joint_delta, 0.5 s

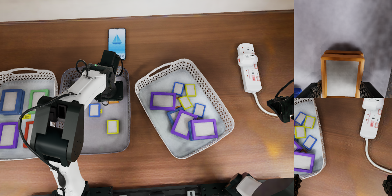R joints -48 77 80 -79 -33 -55, 241 -373 261, 53 23 -82, 25 -96 -11, 88. L joints -16 114 73 -43 -1 -15, 366 152 28, 12 -2 -99, 0 -100 2, 38. Camera 16 28 905, 36 -1 -93, -4 -100 -1

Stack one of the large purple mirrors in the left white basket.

L488435579378504571517
